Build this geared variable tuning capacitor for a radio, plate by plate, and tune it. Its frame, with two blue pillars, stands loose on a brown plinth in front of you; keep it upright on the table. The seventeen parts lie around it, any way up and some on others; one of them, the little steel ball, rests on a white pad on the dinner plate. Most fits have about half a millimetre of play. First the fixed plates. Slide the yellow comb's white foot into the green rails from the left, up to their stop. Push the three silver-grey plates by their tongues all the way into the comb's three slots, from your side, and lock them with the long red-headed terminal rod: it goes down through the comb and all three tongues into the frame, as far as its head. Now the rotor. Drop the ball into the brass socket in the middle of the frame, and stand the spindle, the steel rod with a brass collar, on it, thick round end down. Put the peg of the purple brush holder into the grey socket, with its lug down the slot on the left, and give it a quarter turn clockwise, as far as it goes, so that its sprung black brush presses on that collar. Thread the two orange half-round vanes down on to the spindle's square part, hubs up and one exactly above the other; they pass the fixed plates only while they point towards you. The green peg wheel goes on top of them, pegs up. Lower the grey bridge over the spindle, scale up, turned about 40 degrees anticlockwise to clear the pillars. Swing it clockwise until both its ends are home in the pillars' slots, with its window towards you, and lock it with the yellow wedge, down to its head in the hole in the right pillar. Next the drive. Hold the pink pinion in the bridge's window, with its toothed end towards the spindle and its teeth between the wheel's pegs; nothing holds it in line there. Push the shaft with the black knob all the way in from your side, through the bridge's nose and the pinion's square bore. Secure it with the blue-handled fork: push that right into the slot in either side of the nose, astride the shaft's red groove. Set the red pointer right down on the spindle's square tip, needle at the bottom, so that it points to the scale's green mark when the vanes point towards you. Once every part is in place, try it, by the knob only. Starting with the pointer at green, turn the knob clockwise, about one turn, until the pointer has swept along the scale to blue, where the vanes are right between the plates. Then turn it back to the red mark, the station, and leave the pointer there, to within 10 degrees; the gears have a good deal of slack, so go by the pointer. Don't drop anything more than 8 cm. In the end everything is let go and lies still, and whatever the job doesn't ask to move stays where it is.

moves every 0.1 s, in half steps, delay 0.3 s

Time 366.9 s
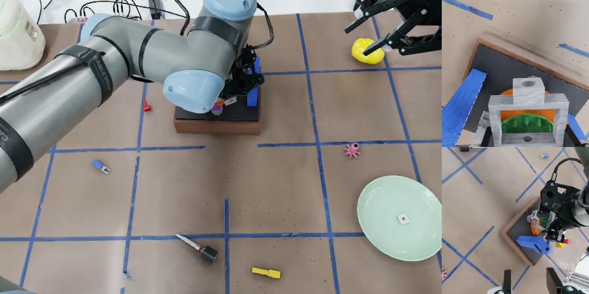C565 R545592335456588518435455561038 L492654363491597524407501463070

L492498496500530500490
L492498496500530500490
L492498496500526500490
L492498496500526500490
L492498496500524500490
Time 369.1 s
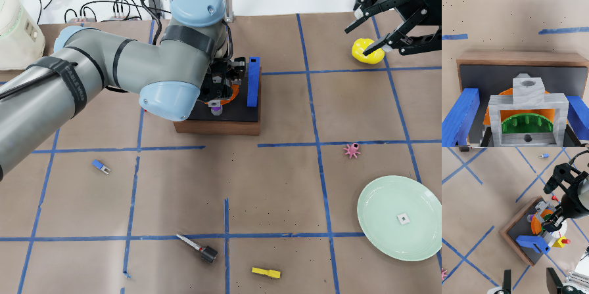C565 R545592335456588518435455561038 L489654363501597526400501503070

L496498496498508500490
hold
hold
hold
hold
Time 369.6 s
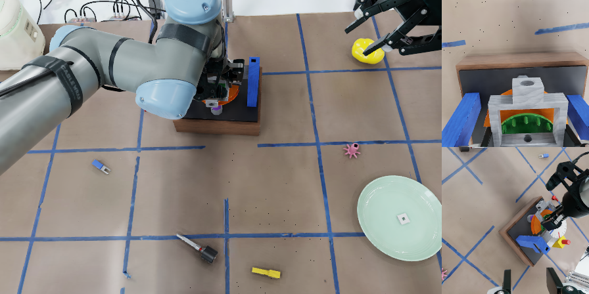C565 R545592335456588518435455561038 L489654362503597524401501510070

hold
hold
R500488500 L500500500500500500514
R500476500 L500498500500500500512
R500464500 L500498500500500500512
R500460500 L500498500500500500512
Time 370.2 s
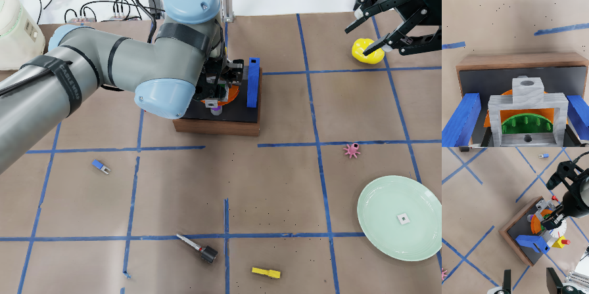C565 R545592335456588518435455561038 L489654362503597524401501511070

R500456500 L500498500502500500509
R500454500
R500454502
R500464502 L500492498
R500476502 L500486496
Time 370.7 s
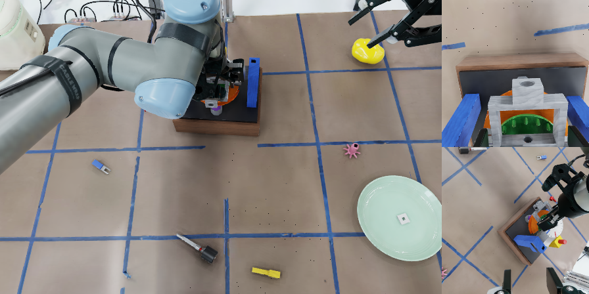C565 R545587335456588518435455561038 L489654362503597524401501511082

R500486500 L500476492
R500492500 L500466488
R500496500 L500460486
L500454486
L500464490
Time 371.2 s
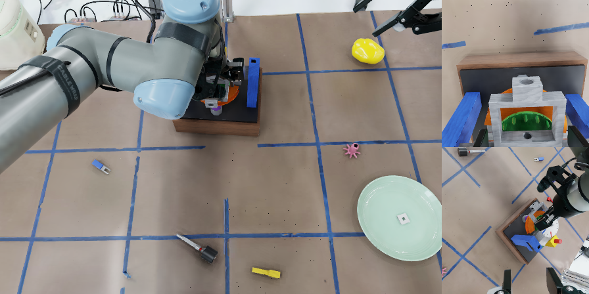C565 R545582335456588518435455561038 L489652362503597524401501511082

L502466486498504502500
L506468480496506502500
L509468474496510504500
L511466470496512504500
L511466468496512506500
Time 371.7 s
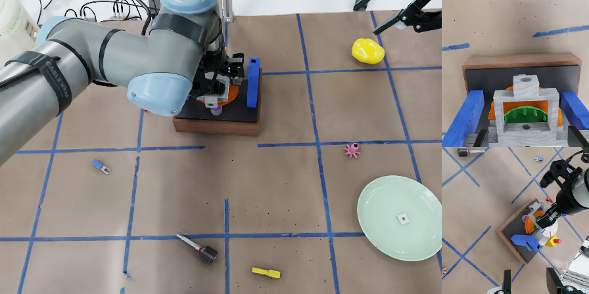C565 R545582335456588518435455561038 L489647360503597524401501511082

L511466466496512506500
L511468470496510506500
L511470468496512506500
L513472468496512504500
L513474466496512504500
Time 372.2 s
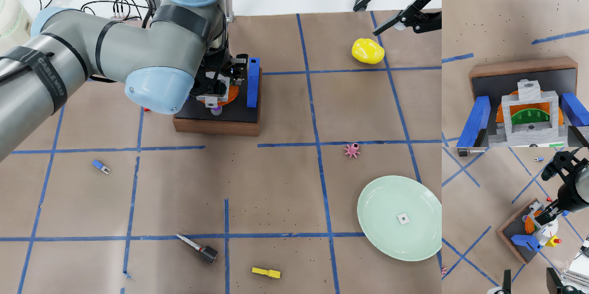C565 R545582335456588518435455561038 L490642355502598522401498517082

L513476468496512504500
L513478470496512504500
L511480472496512506500
L509480474496510504500
L510482478496510504500
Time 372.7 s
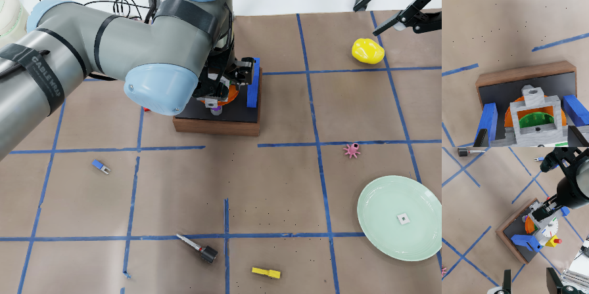C565 R545582335456588518435455561038 L492638350501598520403496523082

L508484480498508504500
L508486482498508504500
L508488484498506504500
L506488484498506502500
L506488486
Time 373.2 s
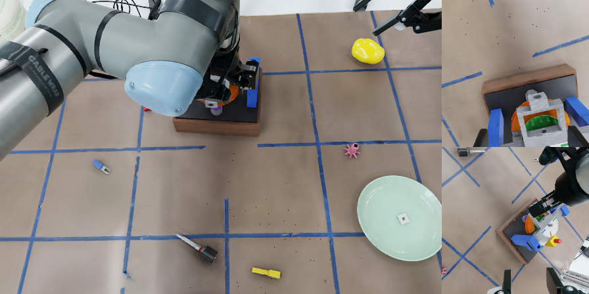C565 R545582335456588518435455561038 L493635347500598518404495528082

L504490488
L504492490498504502500
L506492492
L506494492
L504494492
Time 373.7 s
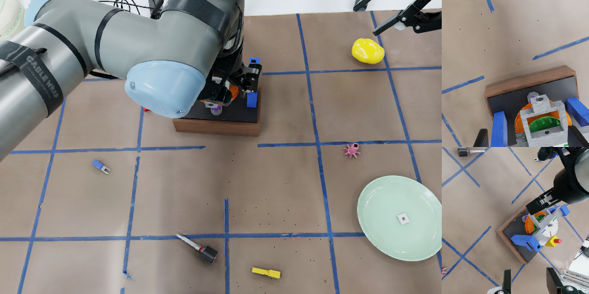C565 R545582335456588518435455561038 L494634344499598518405494531082

L504494492498504502500
L502494492
L502494494
L502494494
L504494494
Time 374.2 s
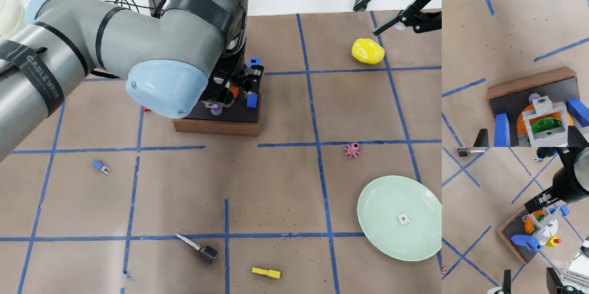C565 R545582335456588518435455561038 L495633343498599517406493532082

L504494494500502502500
L504494494
L504494494500504502500
L502494494
L502494494
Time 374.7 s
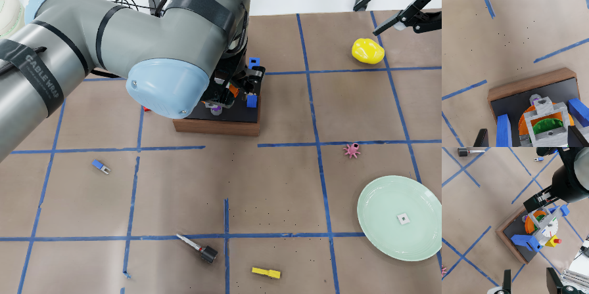C565 R545582335456588518435455561038 L495632342498599516406492533082

L502494496
L502496496
hold
hold
hold
